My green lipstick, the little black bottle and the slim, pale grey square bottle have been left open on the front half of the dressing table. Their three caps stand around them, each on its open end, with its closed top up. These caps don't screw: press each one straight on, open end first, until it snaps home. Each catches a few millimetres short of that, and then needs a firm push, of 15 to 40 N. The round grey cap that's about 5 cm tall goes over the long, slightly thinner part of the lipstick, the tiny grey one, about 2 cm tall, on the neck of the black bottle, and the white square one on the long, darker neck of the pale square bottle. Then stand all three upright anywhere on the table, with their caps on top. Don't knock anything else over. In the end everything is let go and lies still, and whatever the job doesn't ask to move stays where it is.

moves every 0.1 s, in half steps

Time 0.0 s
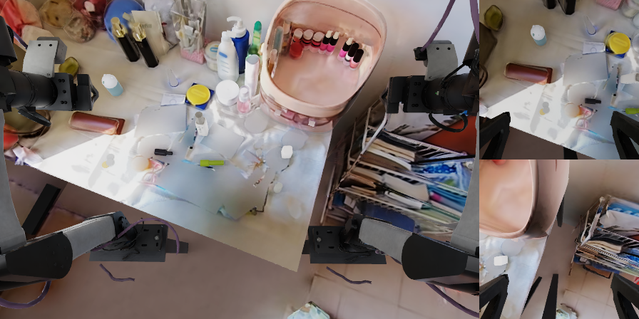C571 R584624331499587550600500503090 L407623329499586551600500502090

L510508499496506500460
L518516496493512501460
L544540490483528502476
L565562485474542502500
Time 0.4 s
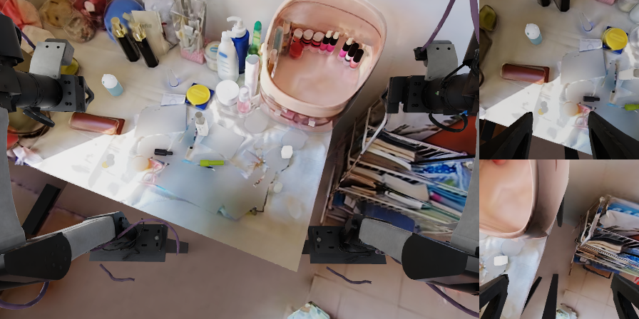C571 R584624331499587550600500503090 L410625329502588548600501495048

L585582478465556506500
L591588475459562508500
L596590470459566512500
L592590468460568515500
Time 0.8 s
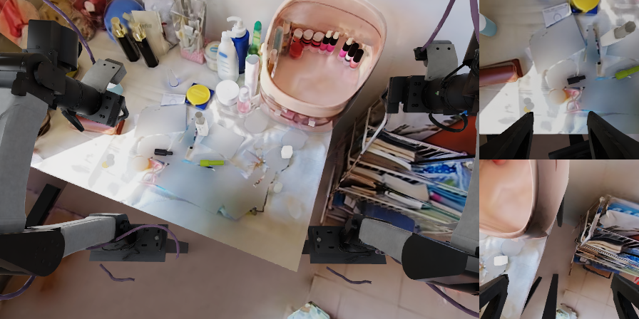C571 R584624331499587550600500503090 L426639326511595528593500463047

L589590466462568520500
L586590467464566524500
L585588469467566527500
L582588471469566531500
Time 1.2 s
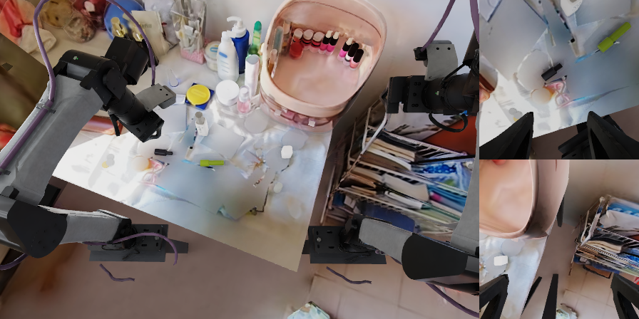C571 R584624331499587550600500503090 L442653322506600505573499432047

L580586475475566534500
L576586478477564533500
L576584478480564537500
L575584479483564539500
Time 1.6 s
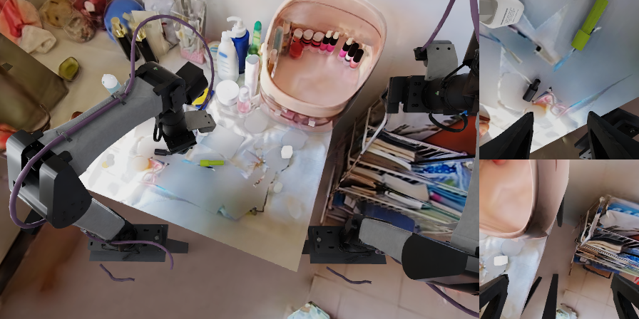C571 R584624331499587550600500503090 L457668317489599493545498411047

L575578484488564539500
L576570489493564537500
L564558496496556532500
L552552496497548530500
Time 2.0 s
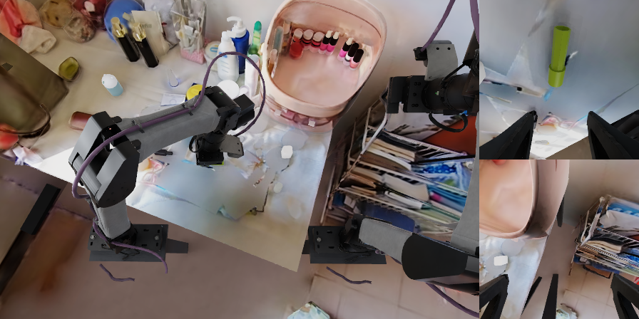C571 R584624331499587550600500503090 L470680314472596494517499401047

L525542500499530522500
L506536501499518515500
L493518501500508509500
L489510499498506508500
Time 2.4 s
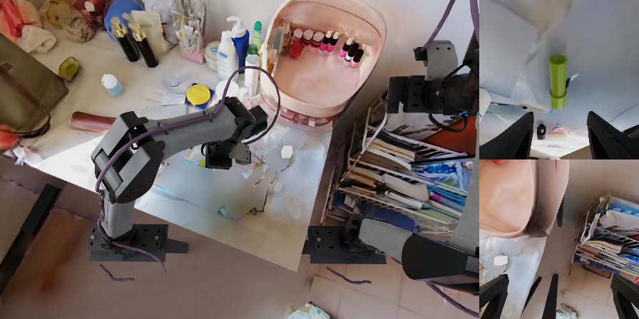C571 R584624331499587550600500503090 L475686315466594499505501400047

L485506494497504510500
L483504493495504509500
L482504490494502511500
L482504490494502511500
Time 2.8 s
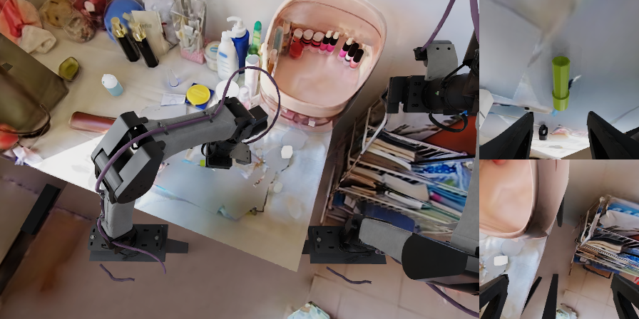C571 R584624331499587550600500503090 L475686316466594500504502400047

L484504491495502509500
L485502490493502508500
L489500492494502506500
L492498493
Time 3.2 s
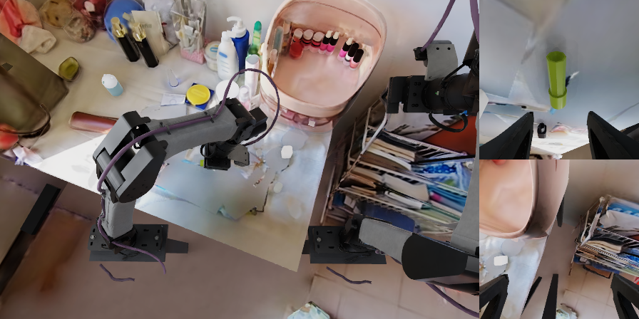C571 R584624331499587550600500503090 L473687315463593499503500400047

L497498496
hold
hold
hold
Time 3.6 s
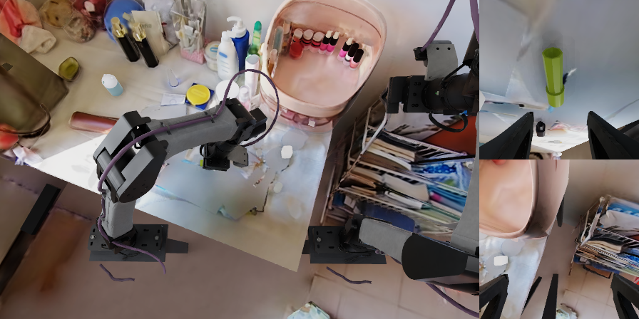C571 R584624331499587550600500503090 L473687314462592498503499400047

hold
L509514505
L516530509
L518548510
L521556511505498496500
L521546511507498492500
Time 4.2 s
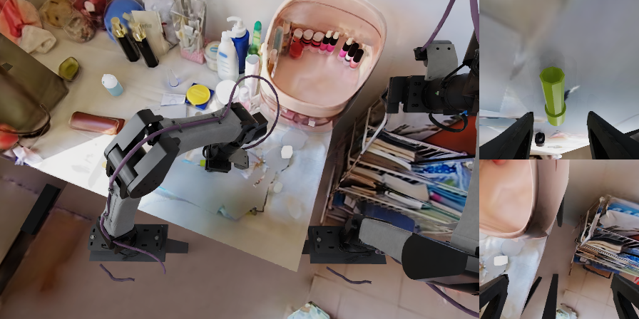C571 R584624331499587550600500503090 L473692314460591496503497400047

L518538510507498492500
L515524506506498494500
L513516505505498496500
L511510504505498496500
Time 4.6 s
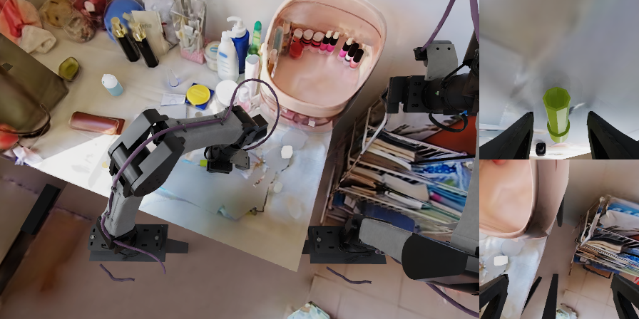C571 R584624331499587550600500503090 L474696315461592497503498400047

L510506503
L510506503505498496500
L510504503
L506504501
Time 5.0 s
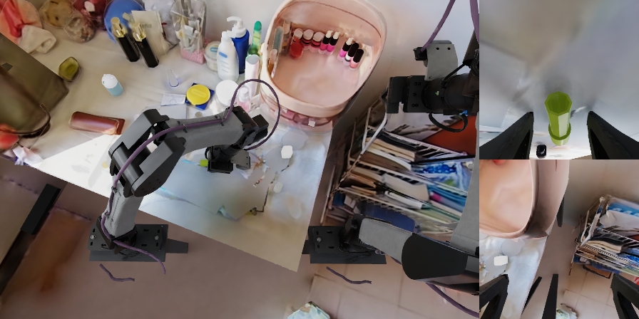C571 R584624331499587550600500503090 L475697315462592498503499400047

L504502500
hold
hold
hold
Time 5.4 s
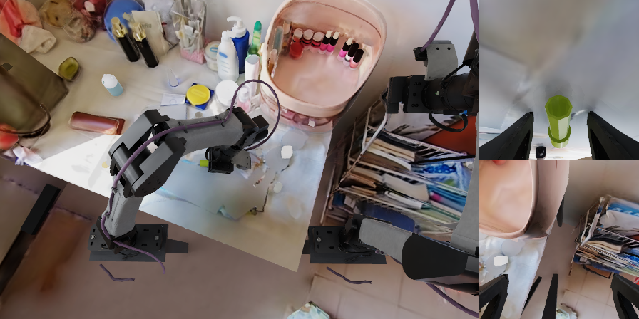C571 R584624331499587550600500503090 L475697315462592498504500400047

L500500500498500499460
L500500500498500499460
L500500500498500499472
L500500500498500499485
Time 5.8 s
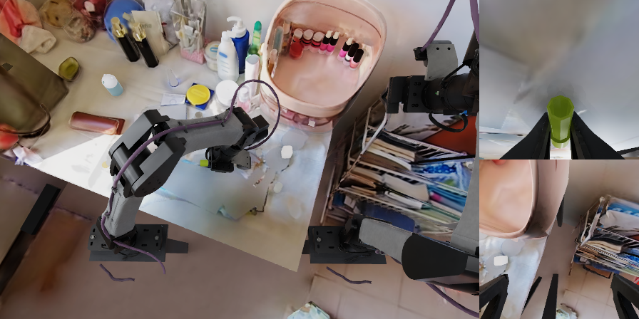C571 R584624331499587550600500503090 L475697315462592498504500400016

L500500500498500499485
L500500500498500499485
L500482500
L500464500
L512448491500502487490
L524434481502504471490
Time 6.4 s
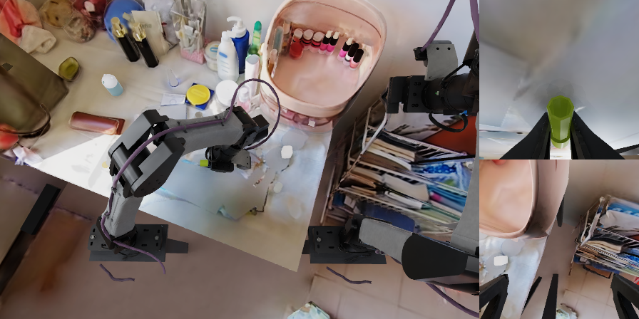C571 R584624331499587550600500503090 L475696315463593498504499400016

L546430466503506445490
L570434451505508423490
L588450443505512412490
L602462442506514405490
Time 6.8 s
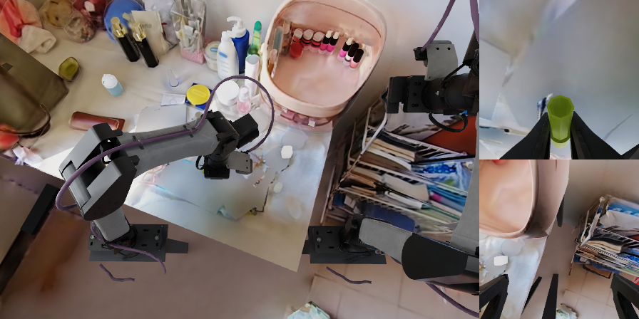C571 R584624331499587550600500503090 L480688306493600499502500400016

L610468444505516403490
L615464447506516401490
L622456448506514396490
L625446450508514393490
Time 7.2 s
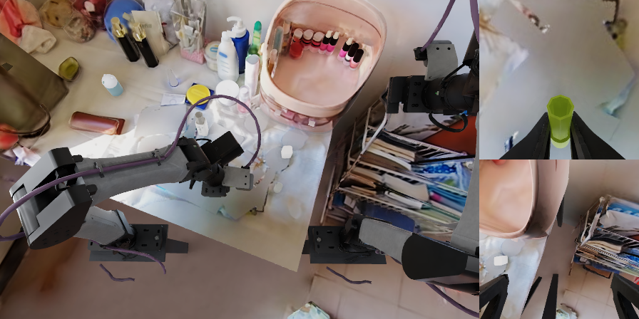C571 R584624331499587550600500503090 L488688294531595498496499400016

L623436451506514389490
L621424454505514387490
L607412467506514385490
L594400478508516381490
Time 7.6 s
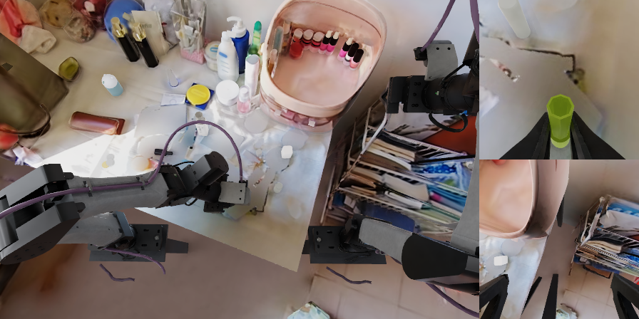C571 R584624331499587550600500503090 L497689285567574494491500400016

L570408493507514390490
L549420502505512398490
L533454507502510426490
L523476503499508447490
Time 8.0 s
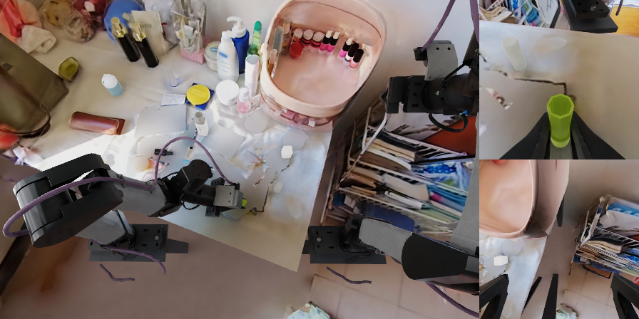C571 R584624331499587550600500503090 L501688283587547489488499401016

L518488501500506466490
L510502499501504482490
L504502500500502491490
hold
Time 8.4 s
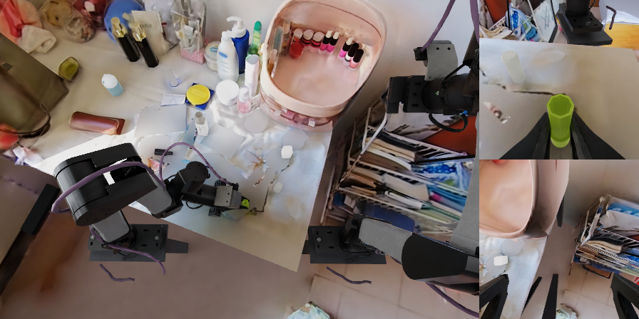C571 R584624331499587550600500503090 L503688282592538487486501401016

L497502501
L497502501
L497502501
L497502501
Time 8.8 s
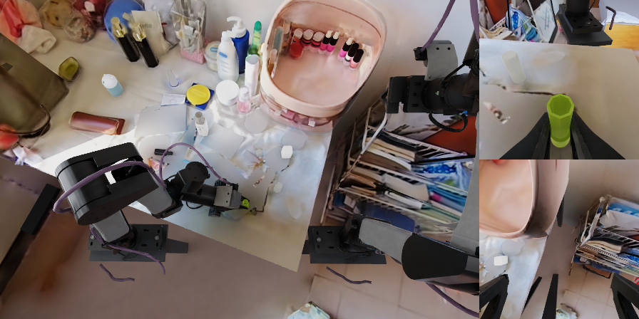C571 R584624331499587550600500503090 L503688282592538487486501401016

L497502501
L497502501
L497502501
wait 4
L500502500500498500531
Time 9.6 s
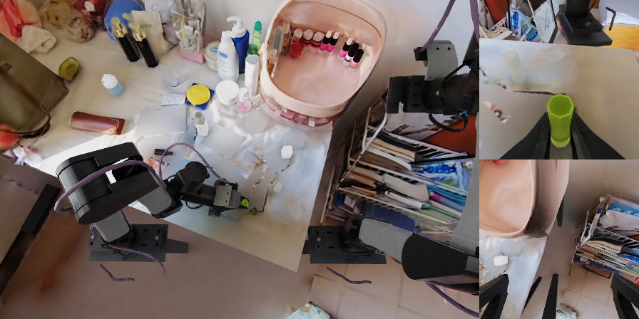C571 R584624331499587550600500503090 L502688282592537487486500401019

L498502499500498500531
L500500500500498500525
L508488507503500495500
L511482508507500492500
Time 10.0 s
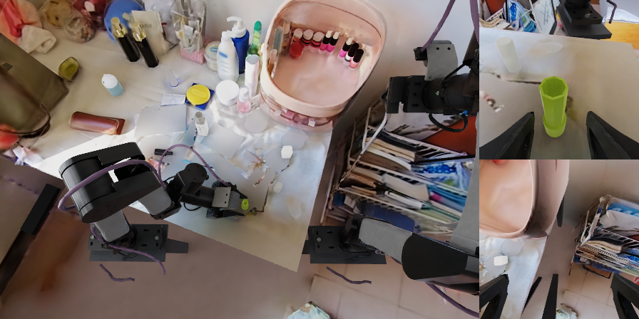C571 R584624331499587550600500503090 L501691281591540487487497401046

L512482507507500492500
L512482507507500492500
L499478502500500500500
L484478496493502508500
L466456491490502515500
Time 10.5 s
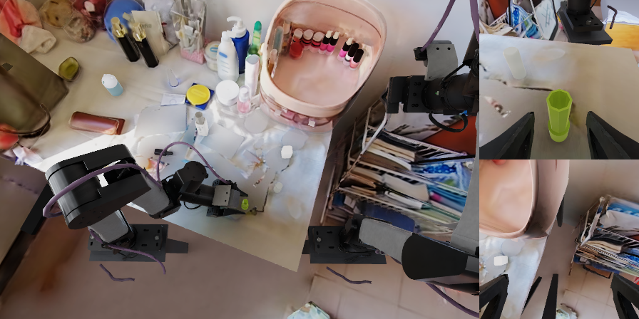C571 R584624331499587550600500503090 L501687283591539488488498401046

L450444487484502521500
L471454491488506539500
L493478496490510556500
L524518506494510579500
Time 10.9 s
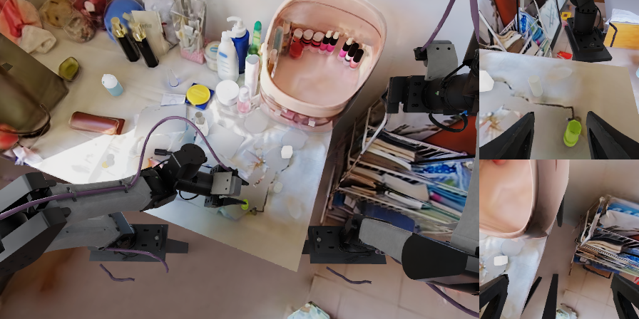C571 R584624331499587550600500503090 L503670287588546490489500401046

L533548511499510593500
L530566507504510602500
L520566509509510605500
L502556505512512604500
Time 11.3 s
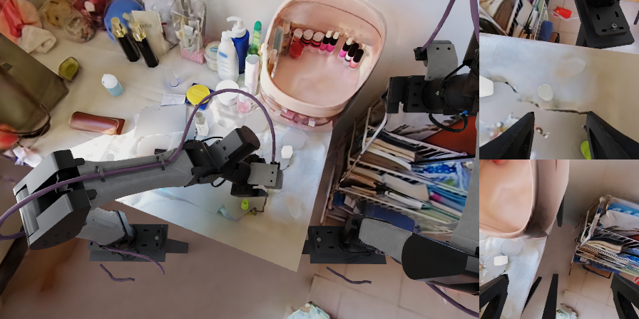C571 R584624331499587550600500503090 L517672292564576489484499401046

L489546503512512604500
L475540500513512602500
L465538497513512602500
L471536495514512592500
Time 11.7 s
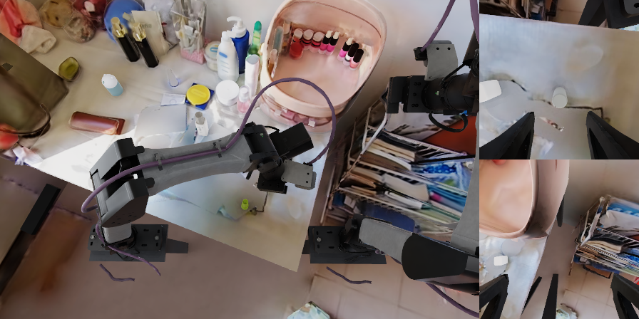C571 R584624331499587550600500503090 L525674296534594494481501402046

L479534497513512580500
L467542493509508559500
L455546491503506545500
L443536487500504534500
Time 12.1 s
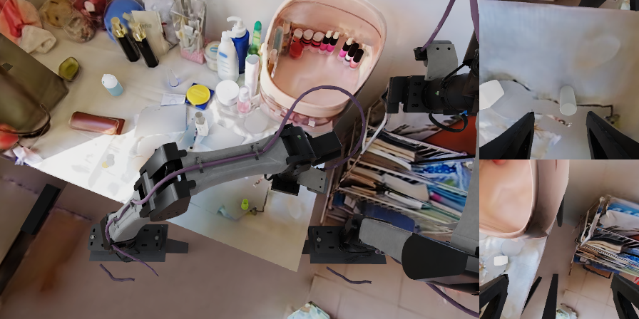C571 R584624331499587550600500503090 L528678297510600501477503403046

L457524488498504524500
L466522488497504519500
L469520486497504519500
L469520486495504518500
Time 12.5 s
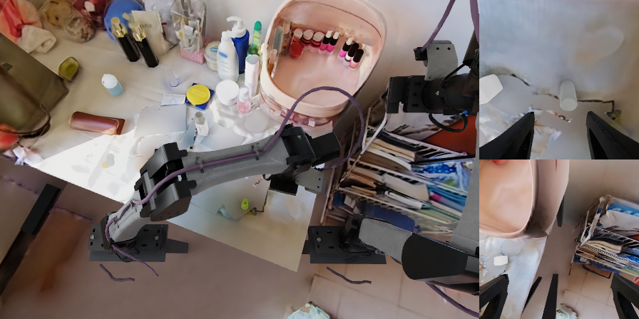C571 R584624331499587550600500503090 L527679298507600502477504403046

L469520486495504518500
L475520487496504516500
L482516488496504511500
L489510492499502506500
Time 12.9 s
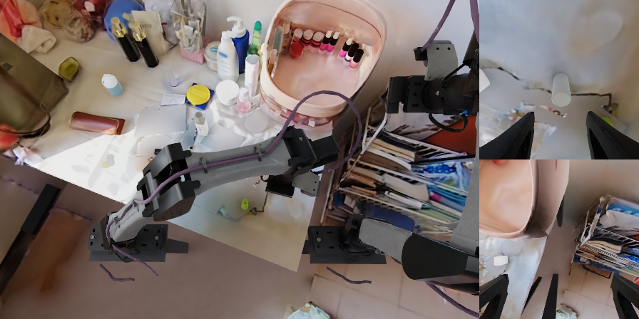C571 R584624331499587550600500503090 L524681296500600500476500403046

L496502495
hold
L504494502
L504494502
L504494502
L504494502
L504494502
L504494502
L504494502
L504494502
L509510500
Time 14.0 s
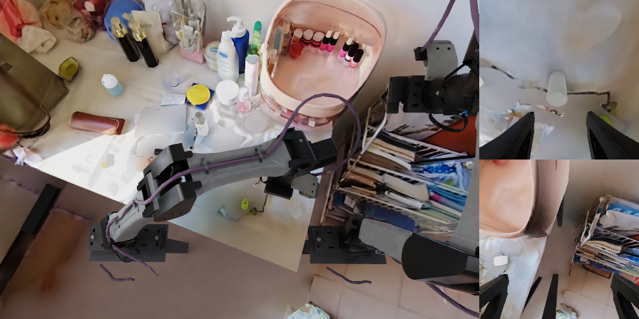C571 R584624331499587550600500503090 L523682296499600500476500403046

L515524501
L516542500
L513556498
L507560499
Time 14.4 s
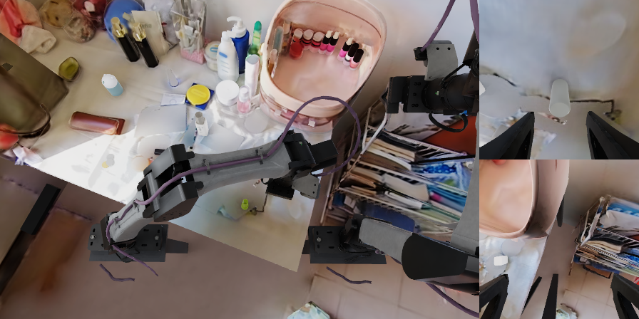C571 R584624331499587550600500503090 L525684296502600501475501403046

L505556498
L506540501
L504528500
L503522499
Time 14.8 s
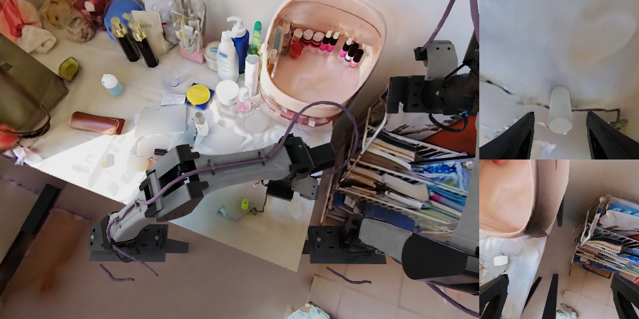C571 R584624331499587550600500503090 L525688296502600501475501403046

L500522500
L498522499
L496520498
L498514499
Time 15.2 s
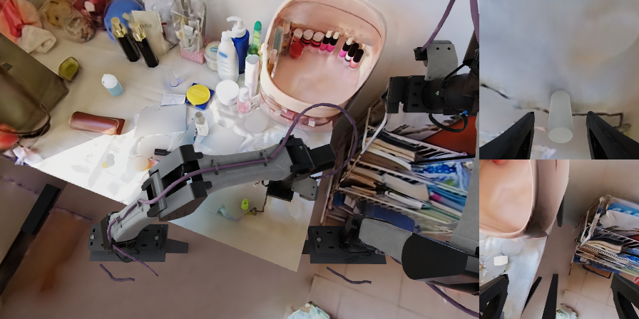C571 R584624331499587550600500503090 L525690296500600500475501403046

L498506499
hold
hold
hold
L501498498500500500460
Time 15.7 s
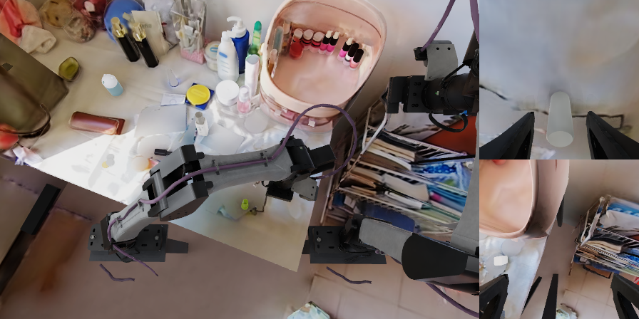C571 R584624331499587550600500503090 L525691296500600500475500403046

L501498498500500500460
L500498500500500500474
L500498500500500500480
L499498502500500500480
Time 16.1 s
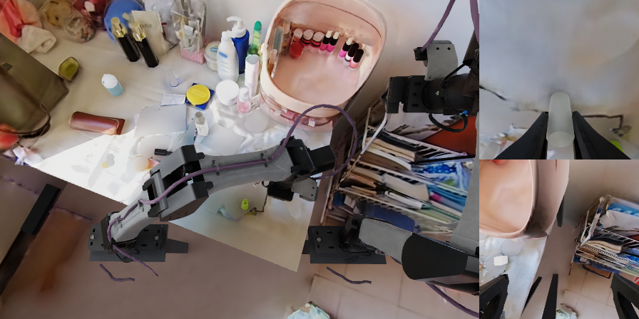C571 R584624331499587550600500503090 L525691296500600500475500403020

L499498502500500500480
L496478500499500502490
L494460499
L481410492
L471368486500498500490
L436348467499496497490
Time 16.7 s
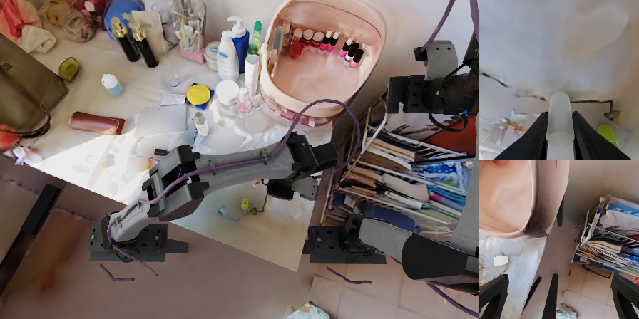C571 R584624331499587550600500503090 L523684295497600499476499403020

L405334453501492494490
L380370439501492494490
L378418436499490497490
L406468451500490500490
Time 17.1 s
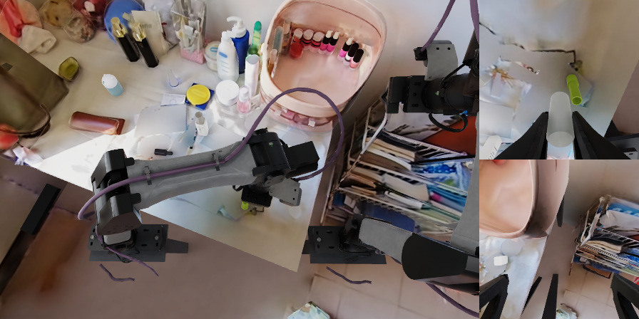C571 R584624331499587550600500503090 L506666286498600500479499402020

L440492468500488500490
L478506486501490494490
L497510496502494492490
L506500501504496489490
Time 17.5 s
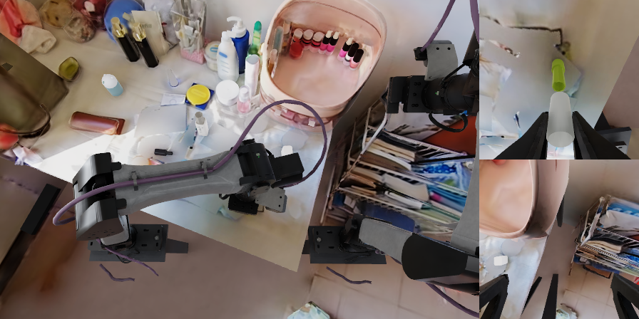C571 R584624331499587550600500503090 L499670283495600499483498401020

L511488504502498488490
L510482503502500488490
L506480501503500490490
L504480500502500492490
